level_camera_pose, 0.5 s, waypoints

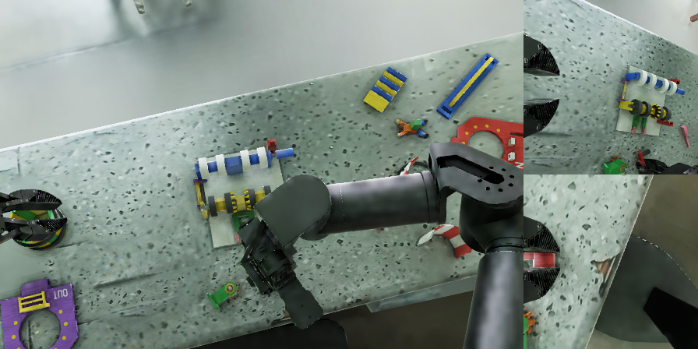R 23 993 103, 8 99 -11, -82 0 -57, 16. L -352 806 196, 52 82 23, 41 0 -91, 26. Camera 1018, 0 95 31, 100 0 0
R506748276508599489418500443016 L412702299552582523541500409026

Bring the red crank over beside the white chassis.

R506750275508599489418500443000 L412702299552582523541500409027
